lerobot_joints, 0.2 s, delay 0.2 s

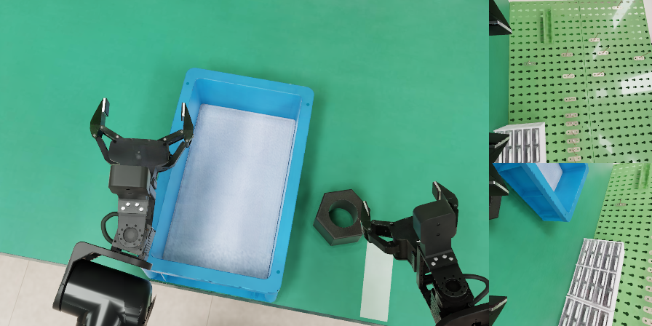R joints 7 -23 17 -120 -14 38 1, 503 -132 150, 85 35 -40, 42 -90 11, 107. L joints 11 10 -3 -112 2 1 15, 533 271 276, 97 14 18, 16 -98 -8, 107. Camera 136 44 1078, 37 7 -93, 19 -98 0
{"right_j1.pos": 6.7, "right_j2.pos": -23.1, "right_j3.pos": 16.7, "right_j4.pos": -120.1, "right_j5.pos": -14.1, "right_j6.pos": 38.3, "right_j7.pos": 1.1, "right_grip.pos": 100, "left_j1.pos": 11.2, "left_j2.pos": 10.2, "left_j3.pos": -3.2, "left_j4.pos": -111.6, "left_j5.pos": 2.4, "left_j6.pos": 1.0, "left_j7.pos": 14.8, "left_grip.pos": 100}

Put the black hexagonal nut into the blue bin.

{"right_j1.pos": -4.4, "right_j2.pos": -30.0, "right_j3.pos": 22.7, "right_j4.pos": -123.0, "right_j5.pos": -18.9, "right_j6.pos": 62.0, "right_j7.pos": 12.2, "right_grip.pos": 100, "left_j1.pos": 12.5, "left_j2.pos": 16.3, "left_j3.pos": 0.2, "left_j4.pos": -111.4, "left_j5.pos": 7.4, "left_j6.pos": 0.6, "left_j7.pos": 20.9, "left_grip.pos": 100}
